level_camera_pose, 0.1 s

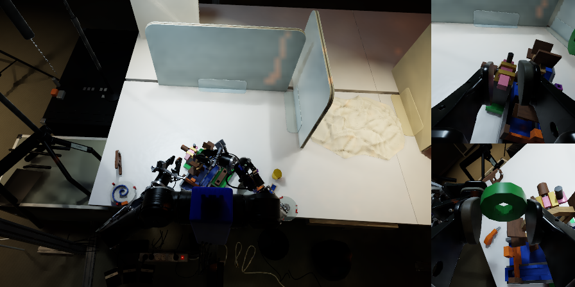R -49 1017 502, -88 25 40, 47 49 73, 46. L -164 1048 495, 39 15 91, 92 -17 -36, 26. Camera 1278, 1 88 48, 100 -1 0
R488754376412525540547549573046 L459762374539515591592483464026

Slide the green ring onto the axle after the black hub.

R492756375415527545552527581032 L449761377533538586594482471026
